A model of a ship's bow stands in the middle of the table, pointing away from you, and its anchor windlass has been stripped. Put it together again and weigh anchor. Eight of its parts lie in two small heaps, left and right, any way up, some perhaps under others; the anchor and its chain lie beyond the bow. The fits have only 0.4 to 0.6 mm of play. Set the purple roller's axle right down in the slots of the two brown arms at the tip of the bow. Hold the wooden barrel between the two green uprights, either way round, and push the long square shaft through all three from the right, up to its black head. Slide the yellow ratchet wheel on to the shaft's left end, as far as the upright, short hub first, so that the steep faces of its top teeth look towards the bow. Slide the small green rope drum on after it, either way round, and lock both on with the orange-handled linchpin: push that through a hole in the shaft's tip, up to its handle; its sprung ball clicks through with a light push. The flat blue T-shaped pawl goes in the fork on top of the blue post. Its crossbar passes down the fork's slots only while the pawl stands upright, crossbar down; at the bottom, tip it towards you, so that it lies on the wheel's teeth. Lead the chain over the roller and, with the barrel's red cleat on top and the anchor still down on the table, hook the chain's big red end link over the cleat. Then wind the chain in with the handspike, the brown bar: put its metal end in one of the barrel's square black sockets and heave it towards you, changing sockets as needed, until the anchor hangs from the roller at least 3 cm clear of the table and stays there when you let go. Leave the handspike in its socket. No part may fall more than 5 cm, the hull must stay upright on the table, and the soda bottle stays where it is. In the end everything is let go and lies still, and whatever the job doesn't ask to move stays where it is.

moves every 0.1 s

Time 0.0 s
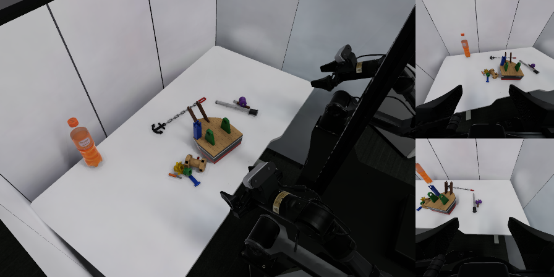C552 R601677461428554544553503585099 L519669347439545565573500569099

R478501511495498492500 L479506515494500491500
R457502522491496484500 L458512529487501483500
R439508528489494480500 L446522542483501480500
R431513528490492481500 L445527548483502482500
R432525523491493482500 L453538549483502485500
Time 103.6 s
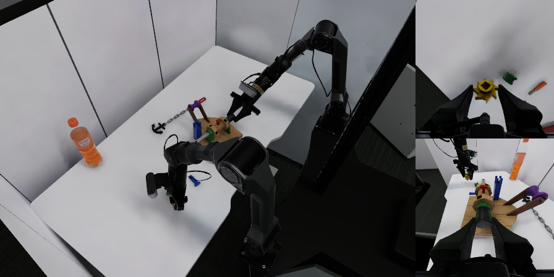C552 R523712441433544440433500574030 L472725361486598484484513598052

L490489511486548510490
L489488515486547510490
L489487518486547510490
L490486522485547510490
L491485524485547510490
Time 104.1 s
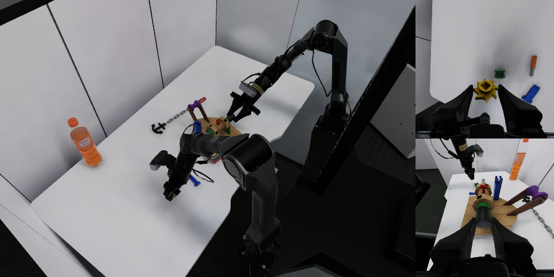C552 R523712441433544440433500574030 L470721367464591481543534584052

L493485527485547510490
L494485529484546511490
L497485532484546511490
L499485534484546511490
L503486537484546511490
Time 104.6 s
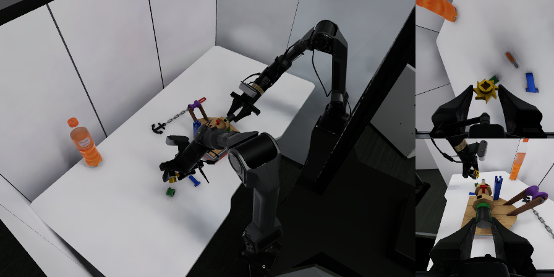C552 R523712441433544440433500574030 L469717378444583492577555533052

L506487539483546512490
L510488541483546513490
L513488542483546513490
L517491542483545513490
L521493542482545513490
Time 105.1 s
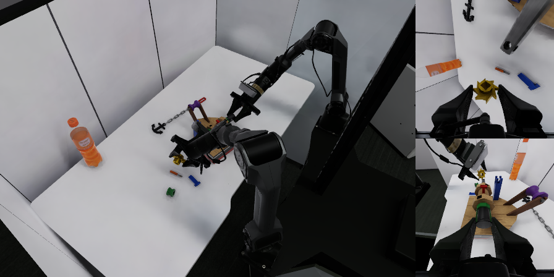C552 R523712441433544440433500574030 L474713394433573514568567470052

L524495538486536511490
L525497533489527509490
L519499523494515505490
L512499515497507503490
L504497508499502502490
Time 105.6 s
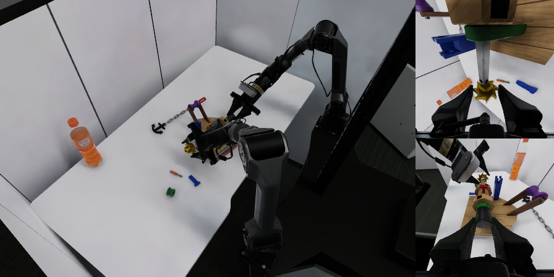C552 R523712441433544440433500574030 L483713404434570526550567445052

L500496504
L498497501
L498497500
L498498500
L498498500
L498498501
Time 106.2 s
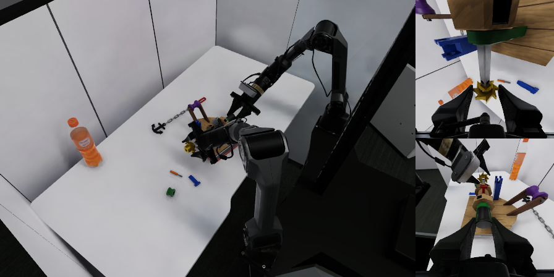C552 R523712441433544440433500574030 L483713405433570525549567445052

L499498501
hold
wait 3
L502500501
L503501503
L503501503
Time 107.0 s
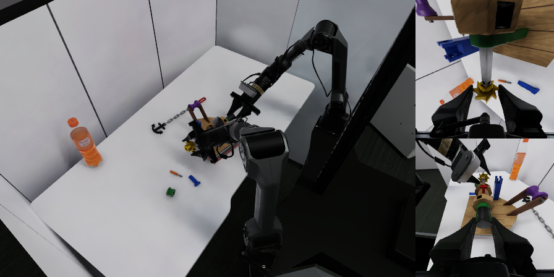C552 R523712441433544440433500574030 L483712405432569525548568444052

L503501502
hold
hold
hold
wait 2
L500500500500498499490
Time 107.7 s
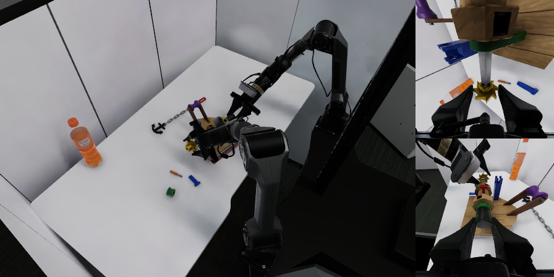C552 R523712441433544440433500574030 L484713406432569525549567444052

L501500500
L502500501
L503500503
L502500503
L502500503
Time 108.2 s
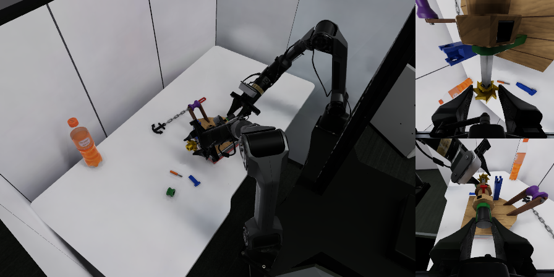C552 R523712441433544440433500574030 L484713406432570524550567446052

L501501503498501499490
L501499503500501500490
L502497503503501502490
L503498502503501502490
L504499502502502502490
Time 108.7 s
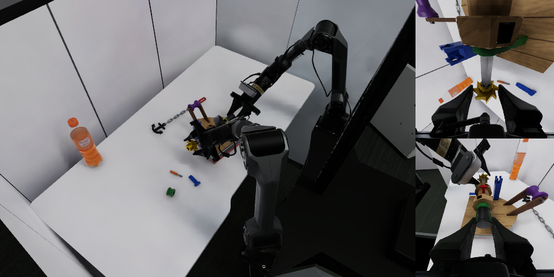C552 R523712441433544440433500574030 L484713406431569523550568447052

L503501502499502499490
L502503502496502496490
L501502503497502497490
L501501505500502499490
L500500503
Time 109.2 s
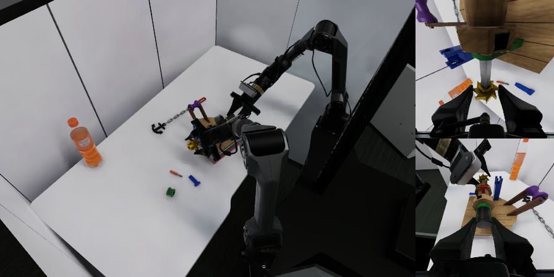C552 R523712441433544440433500574030 L485713407433571523551566445052

L501499502502500501490
L501500502
L501500502
L500499502
L500500502
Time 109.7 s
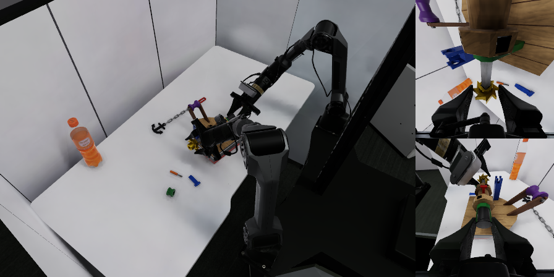C552 R523712441433544440433500574030 L486713407433570523551567446052

L500500500500500500490
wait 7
L502500502
L504500504500501501490
L505499506
L506500506
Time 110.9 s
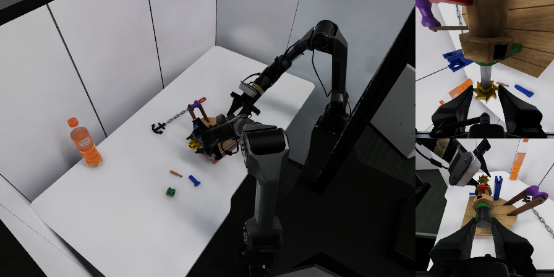C552 R523712441433544440433500574030 L487713409432570524550567445052

L506499507500501501490
L505499506
L505500506
L506500506
L507500507
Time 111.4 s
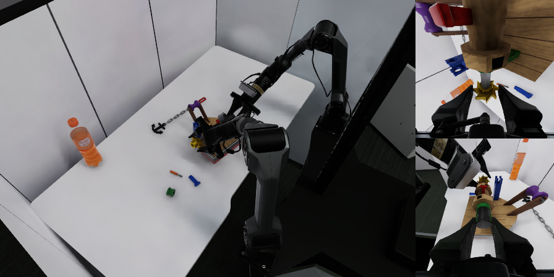C552 R523712441433544440433500574030 L488713410431569523549568445052

L509500509
L511499511
L512500512501503499490
L514500513501504498490
L516500515501504498490
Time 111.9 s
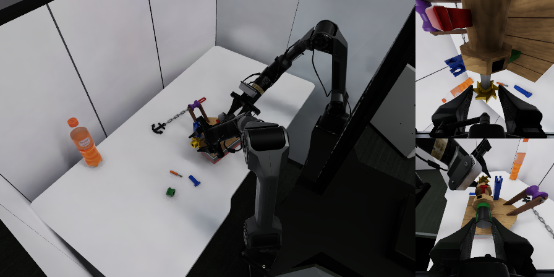C552 R523712441434544440433500574030 L488713410430568520550568445053

L517500517501504498490
L518500518502505498490
L520500519502505497490
L521500520503506497490
L523500522503506497490
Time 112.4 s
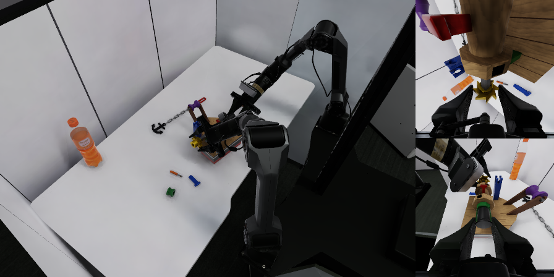C552 R523712441434544440433500574030 L489712410428567517550567445053

L525500523504507496490
L526500525504508496490
L500500500500500500490
hold
L503500502
L504501504
L503502504505506496490
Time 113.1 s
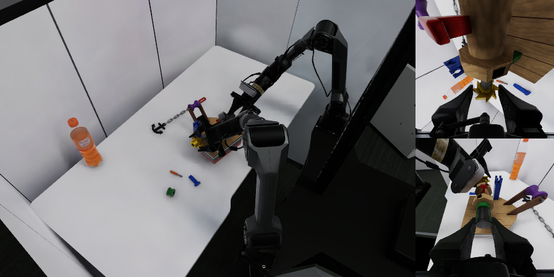C552 R523712441434544440433500574030 L489712410427566515550567445053

L503504504508511492490
L503504505508510494490
L504504506507507498490
L503500507503503498490
L502497507499502496490
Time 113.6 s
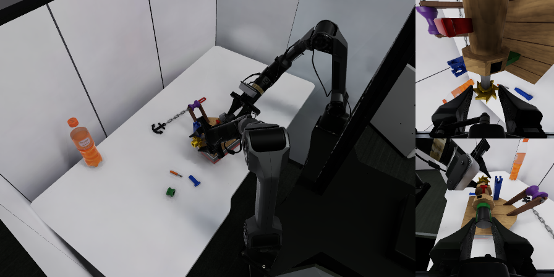C552 R523712441433544440433500574030 L489713410430568525548569447053

L503497507497503495490
L505497506498502495490
L507500507501503498490
L509502507504503501490
L510503508505503501490
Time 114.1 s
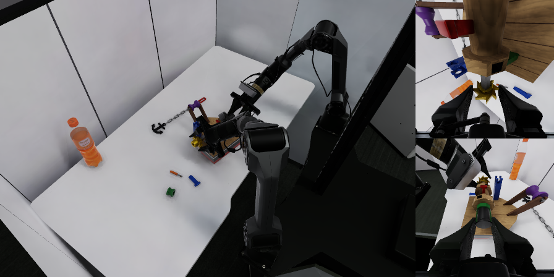C552 R523712441433544440433500574030 L489713411432569523550567445053

L508502509504503500490
L506501509501503498490
L506501508500503498490
L506501509501503498490
L507501509501503498490
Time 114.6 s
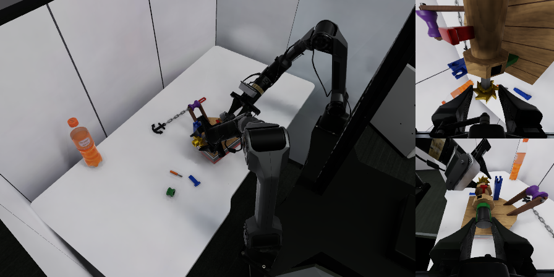C552 R523712441433544440433500574030 L490713411432569524549568446053

L507501509501503498490
L500500500500500500490
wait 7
L503500503
L505500505
L505500505
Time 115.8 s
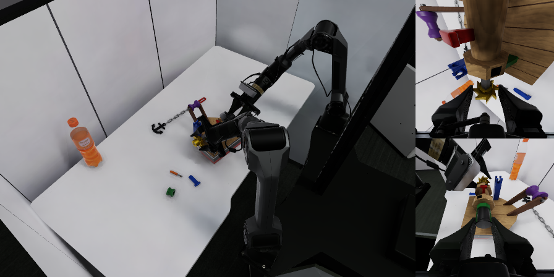C552 R523712441433544440433500574030 L490713412431569524549568446053

L507500507500501499490
L508500508
L507500508
L508500508
L509500509
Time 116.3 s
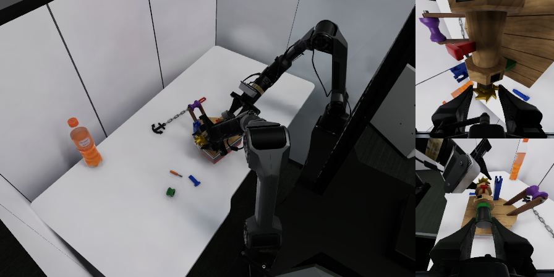C552 R523712441433544440433500574030 L492713413431569524549568446053

L508500508
L508500508
L508500509
L508500508
L508500508
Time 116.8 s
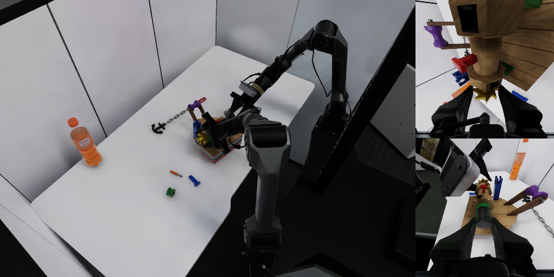C552 R523712441433544440433500574030 L494713415431569524549568446053

L509500509
L508500508
L508500508
L509500508500502499490
L508500508
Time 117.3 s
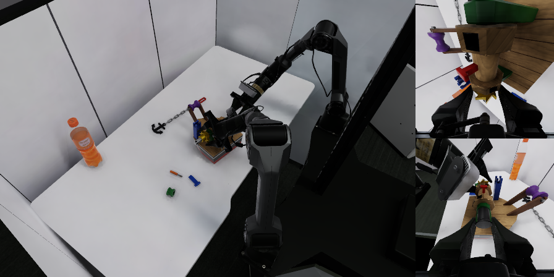C552 R523712441433544440433500574030 L496713417431569524549568446053

L506500506
L505500505
L504500505
L504500505
L504500504
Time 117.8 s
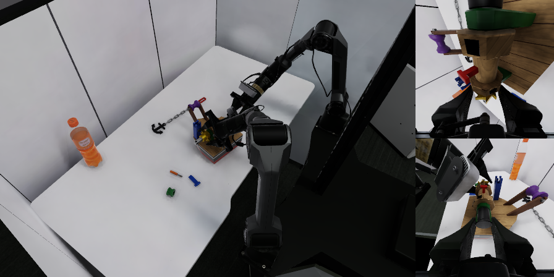C552 R523712441433544440433500574030 L496713417432569524549568446053

L504500504
L503500503
L503500503
L502500502
L501500502
L501499502
L501500501
L501500501
L501500501
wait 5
L501500501500501500514
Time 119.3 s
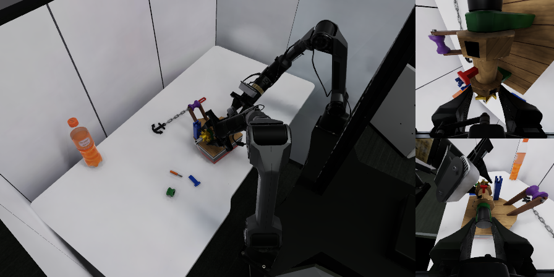C552 R523712441433544440433500574030 L497713418432569524549567445054

L501500501500501500514
L500500501500500500510
L496500496
L496500496
L496500496
L496500497
L497500497
L509487492501497499500
L521475487501497499500
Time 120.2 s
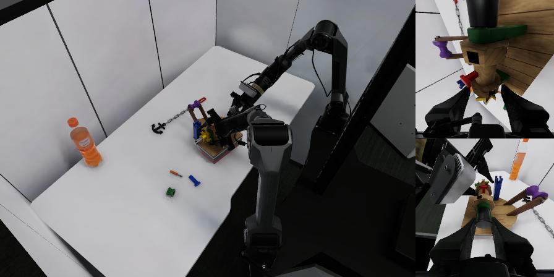C552 R523712441433544440433500574030 L500711419433570526549568445065

L512480474506483494500
L497491462510471489500
L480507457514461485500
L470516454515457483500
L466520453514456483500
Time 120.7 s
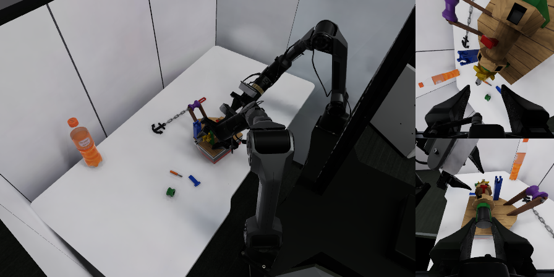C552 R523712441433544440433500574030 L498709409436576515573565478065

L467521454515456483500
L468521456516457483500
L469521457516457483500
L470521458516458483500
L472521460517459483500
